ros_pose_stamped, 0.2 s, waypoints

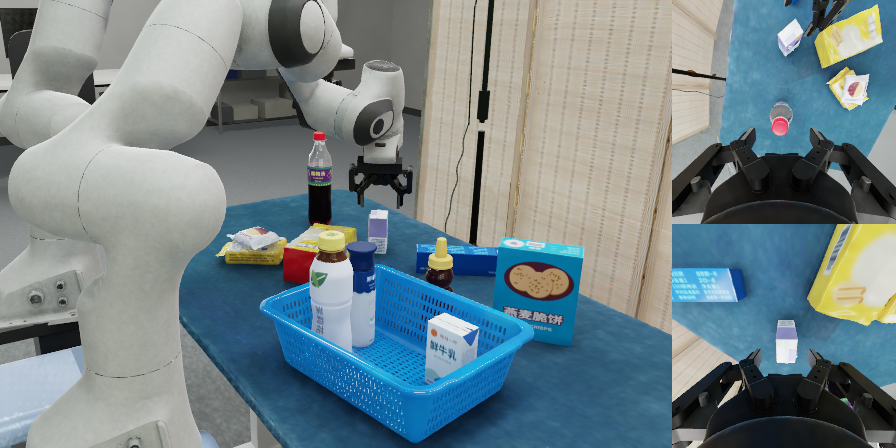R 656 200 122, 20 28 -94, -81 59 0, 72. L 631 440 265, -1 0 -100, -96 -27 1, 85. Camera -140 -962 552, 48 82 -33, 86 -50 1
right_pose: {position: {x: 0.6563, y: 0.1998, z: 0.1216}, orientation: {x: -0.445, y: 0.879, z: 0.079, w: 0.154}}
right_gripper: {position: 0.0720}
left_pose: {position: {x: 0.6308, y: 0.4401, z: 0.2649}, orientation: {x: 0.796, y: -0.605, z: -0.002, w: 0.004}}
left_gripper: {position: 0.0850}

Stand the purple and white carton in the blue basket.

right_pose: {position: {x: 0.6620, y: 0.2133, z: 0.1182}, orientation: {x: -0.435, y: 0.883, z: 0.073, w: 0.156}}
right_gripper: {position: 0.0718}
left_pose: {position: {x: 0.6307, y: 0.4401, z: 0.2647}, orientation: {x: 0.796, y: -0.605, z: -0.002, w: 0.004}}
